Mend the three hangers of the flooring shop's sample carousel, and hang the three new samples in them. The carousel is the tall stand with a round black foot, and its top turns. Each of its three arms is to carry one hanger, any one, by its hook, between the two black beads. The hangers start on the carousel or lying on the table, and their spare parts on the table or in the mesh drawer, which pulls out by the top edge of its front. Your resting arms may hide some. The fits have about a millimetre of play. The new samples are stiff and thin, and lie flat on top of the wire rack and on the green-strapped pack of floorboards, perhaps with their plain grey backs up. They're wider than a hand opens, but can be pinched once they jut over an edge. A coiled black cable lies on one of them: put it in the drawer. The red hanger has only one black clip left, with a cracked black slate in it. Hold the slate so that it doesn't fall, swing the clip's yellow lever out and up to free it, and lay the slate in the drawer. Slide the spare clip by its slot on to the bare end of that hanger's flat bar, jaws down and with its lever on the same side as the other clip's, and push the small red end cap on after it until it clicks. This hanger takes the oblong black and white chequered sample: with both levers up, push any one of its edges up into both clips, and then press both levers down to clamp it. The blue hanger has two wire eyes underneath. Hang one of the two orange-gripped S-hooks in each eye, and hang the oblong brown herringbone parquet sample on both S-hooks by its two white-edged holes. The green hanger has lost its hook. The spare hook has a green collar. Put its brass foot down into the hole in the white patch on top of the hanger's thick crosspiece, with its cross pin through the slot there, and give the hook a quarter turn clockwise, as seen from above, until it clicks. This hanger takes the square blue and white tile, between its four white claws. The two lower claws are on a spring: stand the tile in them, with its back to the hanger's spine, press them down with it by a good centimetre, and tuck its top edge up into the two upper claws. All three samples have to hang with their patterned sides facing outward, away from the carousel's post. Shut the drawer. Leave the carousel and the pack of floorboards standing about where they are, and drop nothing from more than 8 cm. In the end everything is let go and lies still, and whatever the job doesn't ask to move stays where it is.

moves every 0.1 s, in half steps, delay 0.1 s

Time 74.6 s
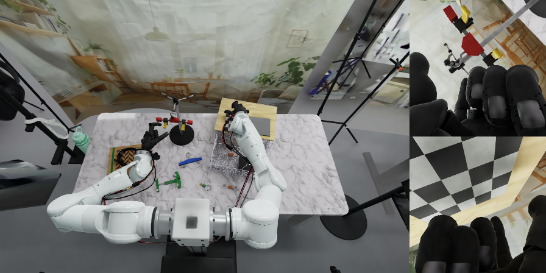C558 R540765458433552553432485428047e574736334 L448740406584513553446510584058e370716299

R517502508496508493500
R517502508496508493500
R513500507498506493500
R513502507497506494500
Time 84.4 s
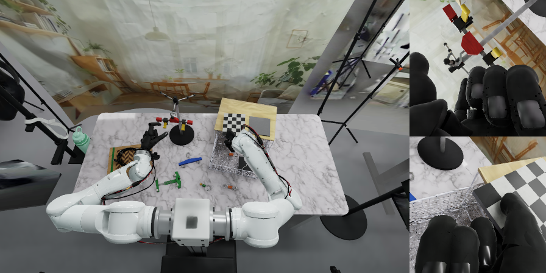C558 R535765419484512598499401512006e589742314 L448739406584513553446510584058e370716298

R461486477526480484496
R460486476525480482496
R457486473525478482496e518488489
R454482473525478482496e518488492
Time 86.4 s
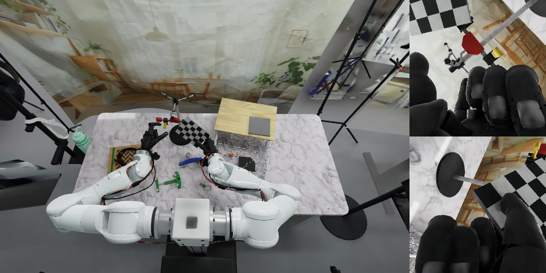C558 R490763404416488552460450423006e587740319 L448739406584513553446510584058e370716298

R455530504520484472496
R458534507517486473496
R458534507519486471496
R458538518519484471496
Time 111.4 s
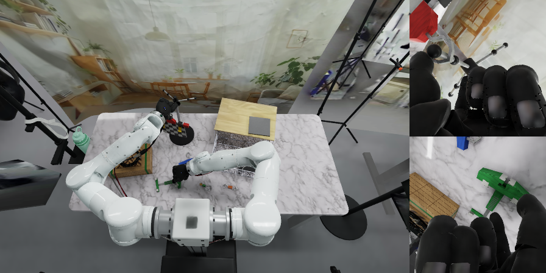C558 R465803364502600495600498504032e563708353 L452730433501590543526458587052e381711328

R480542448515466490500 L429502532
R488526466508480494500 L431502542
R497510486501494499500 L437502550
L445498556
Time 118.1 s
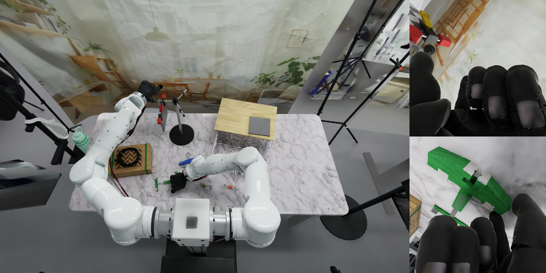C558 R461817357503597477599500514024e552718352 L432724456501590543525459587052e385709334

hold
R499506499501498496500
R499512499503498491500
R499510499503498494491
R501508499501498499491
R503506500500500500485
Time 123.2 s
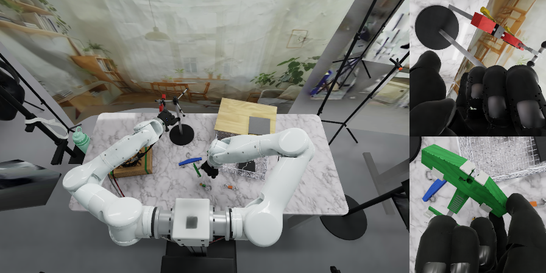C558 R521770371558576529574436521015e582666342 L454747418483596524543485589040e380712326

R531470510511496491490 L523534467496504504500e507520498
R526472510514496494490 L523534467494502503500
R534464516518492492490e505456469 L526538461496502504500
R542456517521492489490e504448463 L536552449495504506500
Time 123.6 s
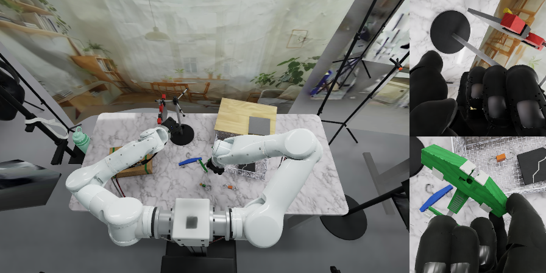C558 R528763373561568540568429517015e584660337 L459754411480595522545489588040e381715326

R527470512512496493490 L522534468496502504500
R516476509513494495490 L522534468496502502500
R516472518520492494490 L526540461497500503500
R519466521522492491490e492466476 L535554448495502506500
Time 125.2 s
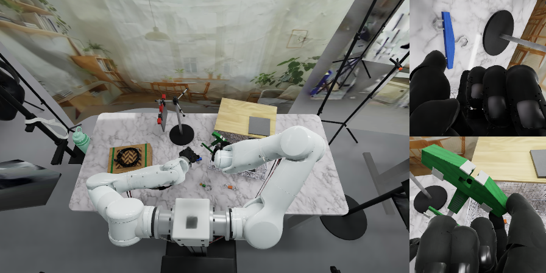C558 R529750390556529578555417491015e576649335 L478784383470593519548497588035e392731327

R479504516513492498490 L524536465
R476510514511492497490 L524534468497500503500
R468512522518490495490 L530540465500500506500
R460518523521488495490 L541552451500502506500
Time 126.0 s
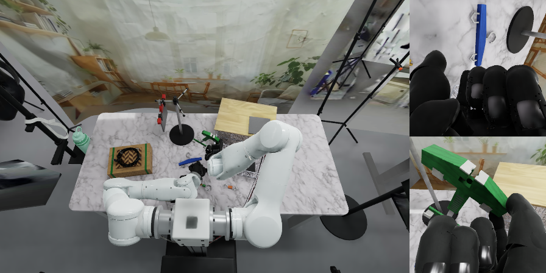C558 R519753398545505589552417478015e564658346 L490798370465592520547498588035e405743326

R483514509510494495490 L529532466
R488510507510494495490 L523524478499498504500
R489508509510494495490 L525522482
R489510506508494494490 L528522479500498503500
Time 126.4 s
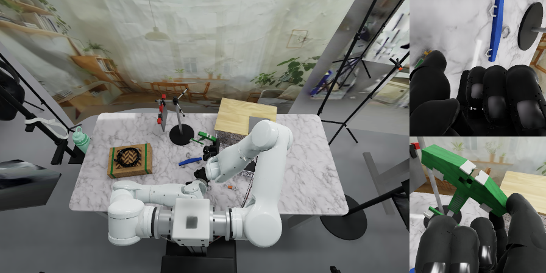C558 R515755400541497591550418474015e559662350 L495803365463591519546500589035e412747325

R490506507507496496490 L519518482e528520485
R492506506506496497490e497518509 L516514485499498501500e522518485
R493504504506496497490e500516506 L512512490
R497504503 L512510493501498501500
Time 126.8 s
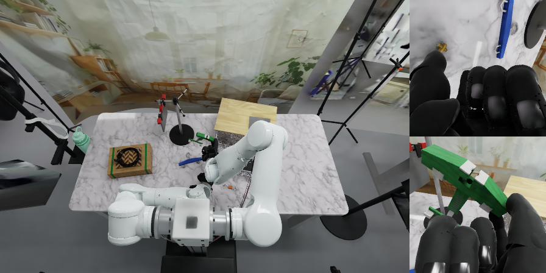C558 R514756401538492592549417472015e557665351 L499806362462591519545500589035e416751323

R496502504504498498490 L510510493
R495502506506498500490 L511510488
R494504503504498498490 L510510493499498501500
R497502503 L505506494
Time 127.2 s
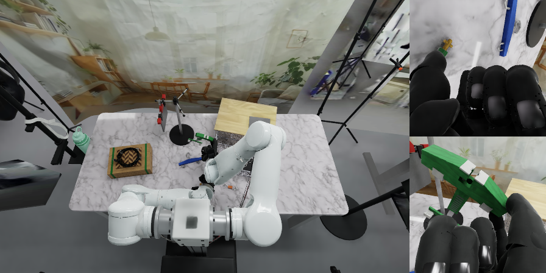C558 R513757401537489592549418470015e556667352 L501808361461590519544500590035e419752323

R499500501 L503502497
hold
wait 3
L499520499500498500493
L497536500500498500493
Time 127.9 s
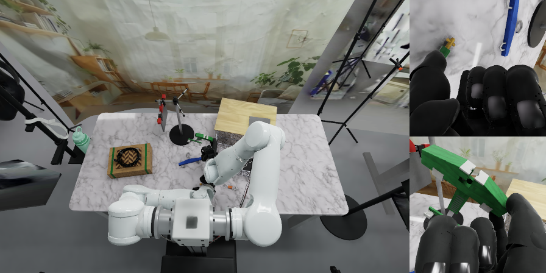C558 R512757402537488592549418470015e555668352 L501809360461590519544500590031e420752322

L496538499
L496530499
L499518499
L500514500
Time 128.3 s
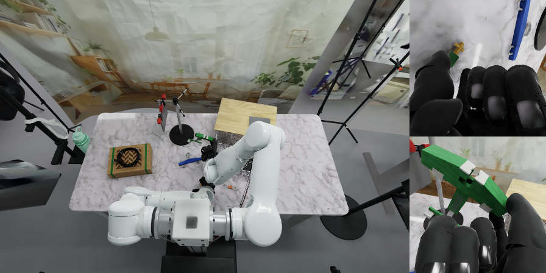C558 R512757402537488592549418470015e555668352 L500815360460590518543500590028e421753321

L503514500
L500516500
L500516497
L499512499
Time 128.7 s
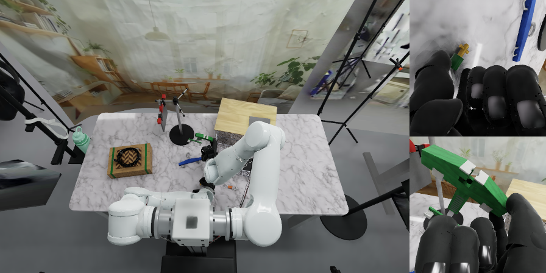C558 R512757402537488592549418470015e555668352 L500818360461590519543500590028e421754320

L501510499499500501492
L500508500499500501492
L499508499500500500492
L499508499500500500495
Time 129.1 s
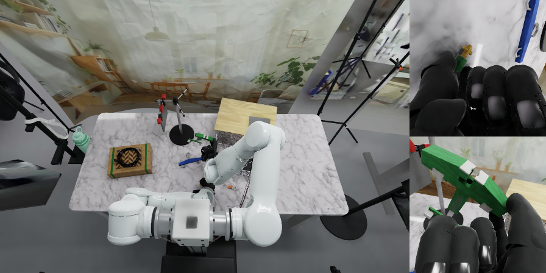C558 R512757402537488592549418470015e555668352 L501819360460590518543500590017e422754320

L499506499500500500485
L499504501500500500488
L497502500499500501491
L497502500499500501491
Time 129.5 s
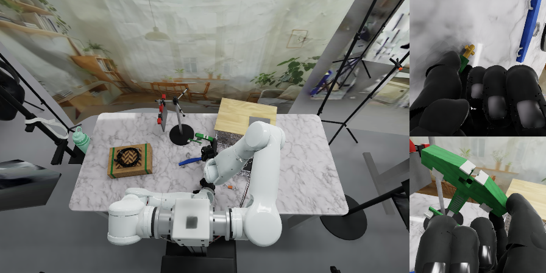C558 R512757402537488592549418470015e555668352 L501820360461590519543500590012e422754320

L497502500499500501491
hold
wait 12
L496476502500498500491
L493450502499498499491
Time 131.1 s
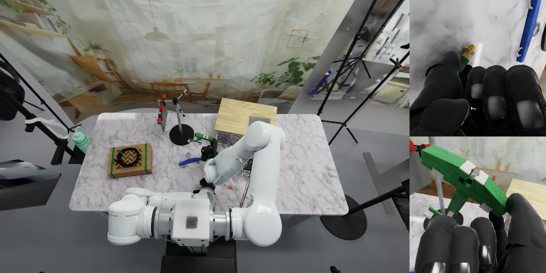C558 R512757402537488592549418470015e555668352 L500819360459590517543502590012e420753320

L478426518495492485491
L459418533491486475491
L438416546492480473491
L432414546495480473491
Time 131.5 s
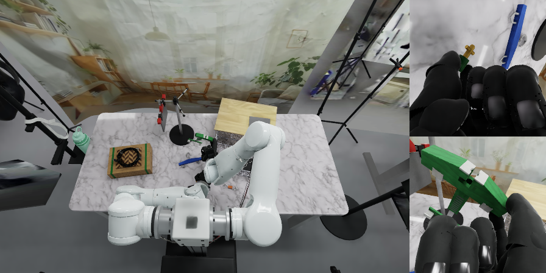C558 R512757402537488592549418470015e555668352 L492805364470595507535504594012e410749321

L432414546496480475491
L434412548496478475491e430464478
L446404549499480475491e441466481
L455400545499482475491
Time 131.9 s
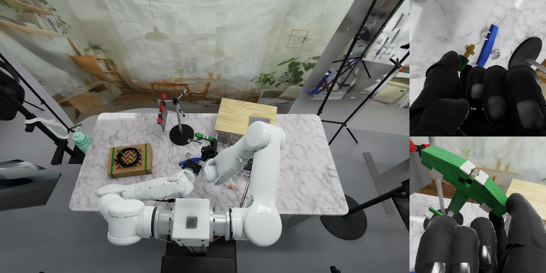C558 R512757402537488592549418470015e555668352 L479789372487599499522504598012e396741319

L473394546501486473491
L483388550503488473491
L500386544505492472491
L513386539503496470491
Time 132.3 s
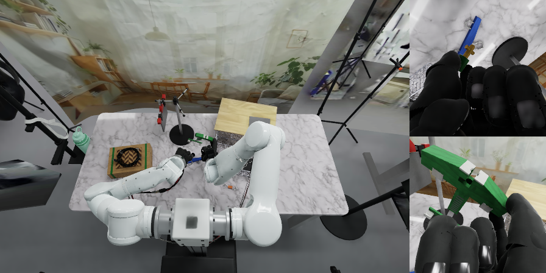C558 R512757402537488592549418470015e555668352 L476769379506600495514504599012e390736319

L527388533503498470491
L535388533506498470491
L550394528507500469492
L559400525507502469492e541518527
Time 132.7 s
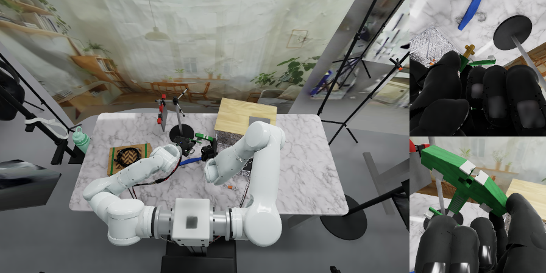C558 R512757402537488592549418470015e555668352 L483749384527596496514500599012e392735323

L573412524509502467492e553524531
L581422524509502467492
L577446526509502473492
L568464530511502477492
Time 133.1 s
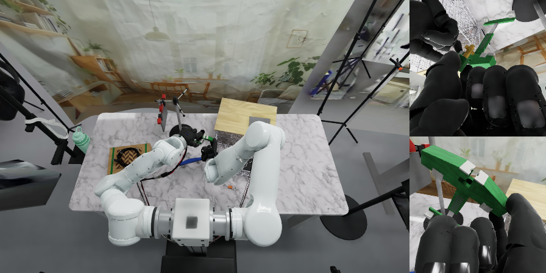C558 R512757402537488592549418470015e555668352 L498734389546589500515492599012e401738328

L557478526509502481492
L537486516505502489492
L529498516507502490492
L526504522510500490492
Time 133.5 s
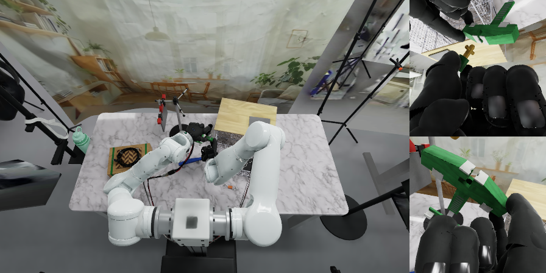C558 R512757402537488592549418470015e555668352 L506731394555583504515485598012e407741330

L523512519505500491492
L520508516504500493492
L513504509504500496492
L503506506
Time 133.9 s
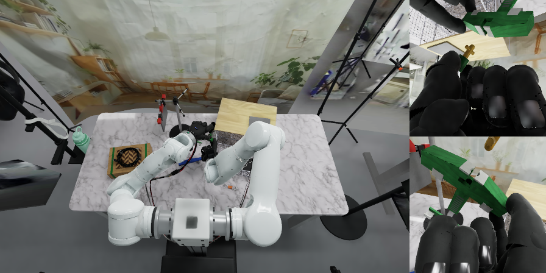C558 R512757402537488592549418470015e555668352 L510734397559580507514481597012e409744328

L496508504
L493510504
L492510506
L492510506
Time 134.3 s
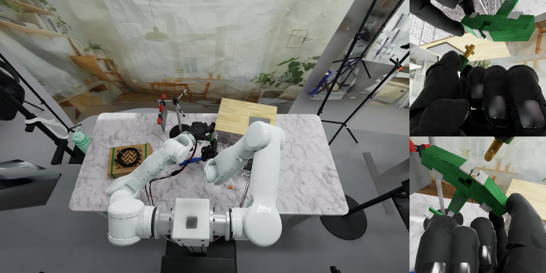C558 R512757402537488592549418470014e555668352 L509736398559580507515481597012e409744327

L493508504
L496502502
hold
L499496501
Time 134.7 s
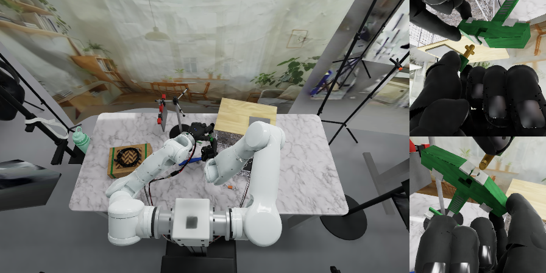C558 R512757402537488592549418470014e555668352 L509737398559580507514480597012e408745326

L500496500
L500496500
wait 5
L497502503
L493504504500498497492
L492508506501496496492
L493510504
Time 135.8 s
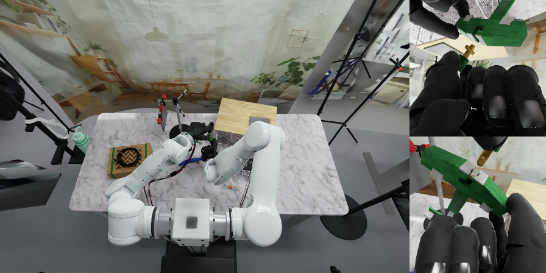C558 R512757402537488592549418470014e555668352 L508737399561579509512479597012e408745325

L494510503
L494510503
L496512502
L496512502
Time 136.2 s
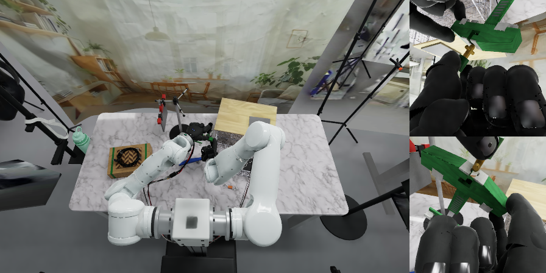C558 R512757402537488592549418470014e555668352 L507739400561579510512479597012e407746324

L494512503
L493512504
L497508503
L499504501
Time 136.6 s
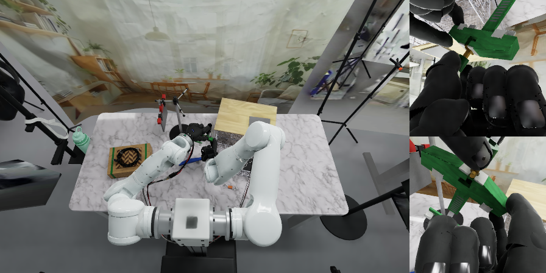C558 R512757402537488592549418470014e555668352 L506740400561579509512479597012e406746323

hold
hold
L499504501
L497508503
L494510503
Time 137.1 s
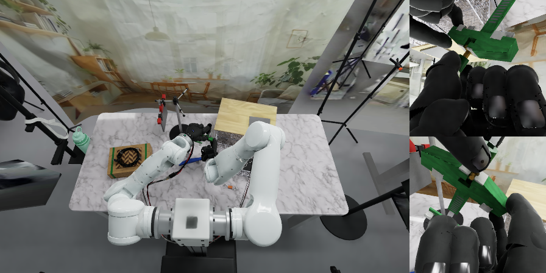C558 R512757402537488592549418470014e555668352 L506741400561579509512479597012e406746323

L494510503
L494508503
L494508503
R502500507507486496490 L496508502492512503492
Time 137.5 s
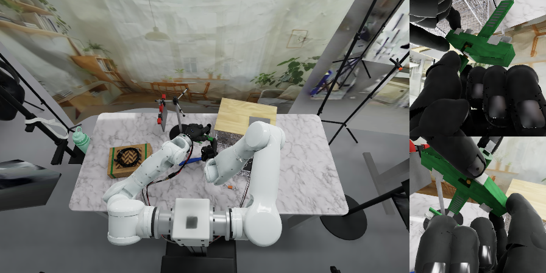C558 R512757402537488592549418470014e555667352 L505743401561579509512479597012e405746323

R502498513515474492490 L499504501486526506492
R503494517517470491490 L500500503485530510492
R503492520517468491490 L499498504485530510492
R503490520518468489490 L499498504485530510492
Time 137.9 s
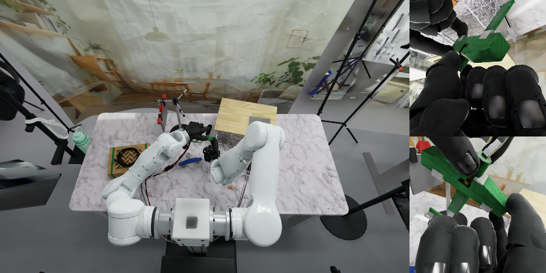C558 R512757404516477596550418472014e554667352 L505743400556582488533491594012e405742327

R503492520518470489490 L500498506485530510492
R501490520517470491490 L500498506485530510492
R501490520517470491490 L499498507486530509492
R501490520518470489490 L500500506485530510492
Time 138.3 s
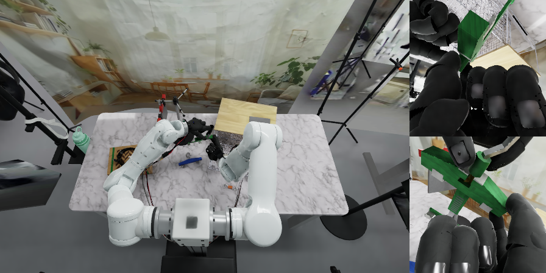C558 R512755407492466594551418474014e552666352 L505743400545583467554504584012e408736335

R499492518518470489490 L500502506485530510492
R502494513511482494490 L500500506492516506492
R500496511510484495490 L500500506492514506492
R496496510511478494490 L500502500489522509492
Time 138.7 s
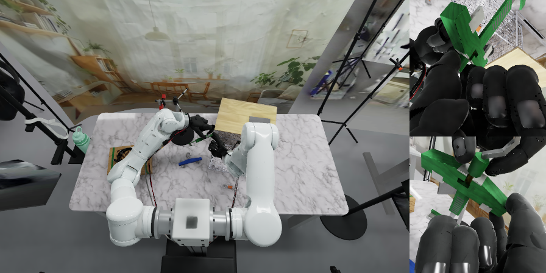C558 R511754410475458587551417475014e550667352 L504743400535581453566514574012e413731342

R499494513510482495490 L502500504490520507492
R498494511511482494490 L502500504490518507492
R495494511512476493490 L501502501489522509492
R498496511510480493490 L503500503490520507492
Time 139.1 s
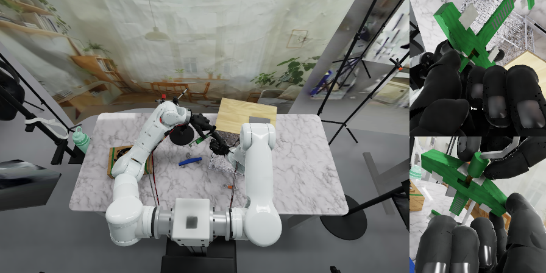C558 R510753412460453579551417477014e548668353 L504743400523579443576523561012e418726347

R500496508506492497490 L503500503496510504492
hold
hold
hold
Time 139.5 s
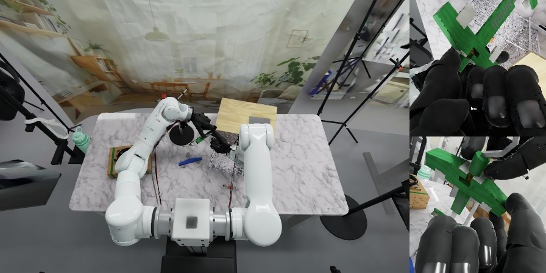C558 R510753412456452576550417477014e547669353 L504743401519578441578525558012e421723349

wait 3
L501500499500500500518
L501500499500500500518
L501500499500500500513
R500502497
R500502497
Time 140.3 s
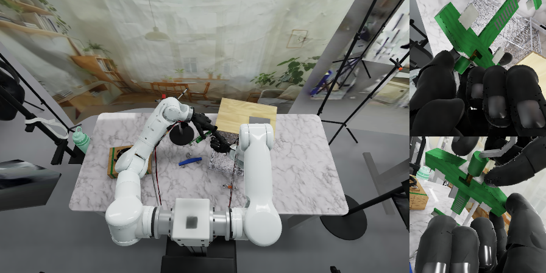C558 R510752413456451576551417476014e547669353 L505743400518578440578525557023e421723350

R500502497
hold
L491482513
L482466525
L476450532506494497500
L471448531511490497500
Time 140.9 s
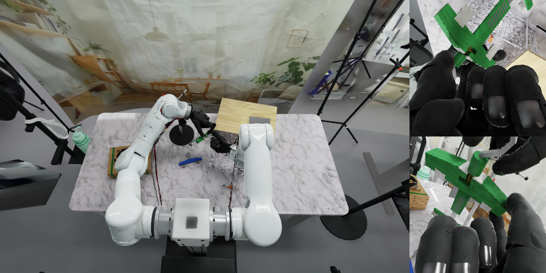C558 R510752413456452576550417476014e547669353 L502738404520578441577525559023e419721350

L461446527520482494507
L456442524524476492507
L469466512515486495500
R496514493489508495490 L471472508515486495500
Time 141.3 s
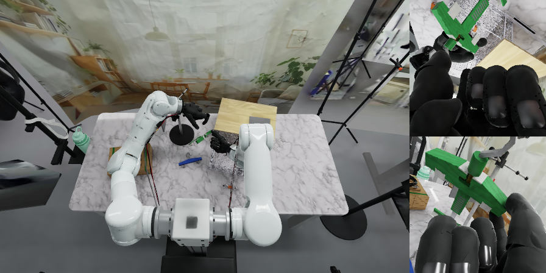C558 R510752413456452576550417476014e546668353 L495728408530584454570513570029e412720347

R491526489478518488490 L462464511521478492500
R469508501474520487490 L449458513525472493506
R455488518476518488490 L449468507525472493506
R446470529478514485490 L451478503524474495506
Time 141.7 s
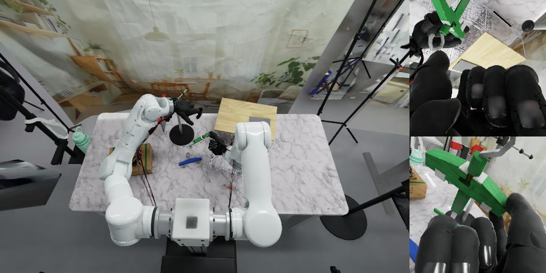C558 R507755414465470589539409485014e541661349 L487720411541588475556497583034e402723341

R444470530478514482490 L449488502521474495500
R442466530479510478490 L453498500522472494500
R442468530482506475490 L453506497524472495500
R449472531488504475490e481472474 L456514492521472495500
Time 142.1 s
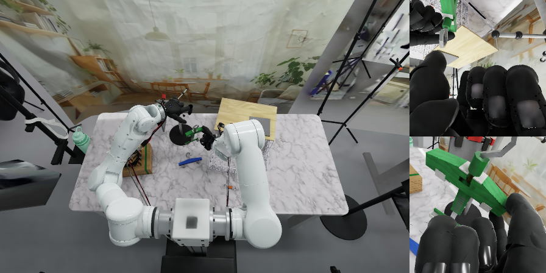C558 R497752419470492595522403499014e532651343 L477719412547588499538480591036e393728330

R454478531492504476490e493486488 L459518491521472495500
R466484534497504489490 L466522490518476495500
R473488535 L473520488514480497500e470506447
R484498526 L478516491511484497500e476502458
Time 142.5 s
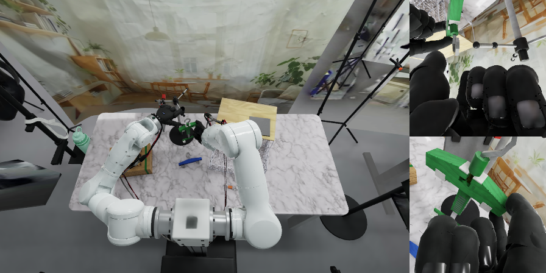C558 R490749425472499596512401502014e530649340 L469721411549585521519466592036e386731319

R491502516e522512515 L487512493508490500500
R497500509e527508515 L489514495506492500500
R499500504 L487510496507492498500
L487512496507490498500
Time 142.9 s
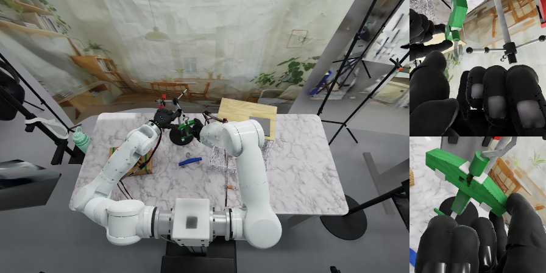C558 R489749427471499596512401502014e532650342 L467723410548583529512461591036e383732313

L487510496507490498500
L489510495507492498500
Re519504506 L490510496506492500500
Re519504506 L494508497
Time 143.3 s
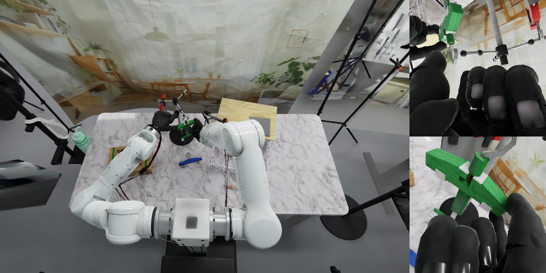C558 R489749427471499596511401502014e533651342 L464725410547581536506456590036e382732309

hold
hold
hold
hold
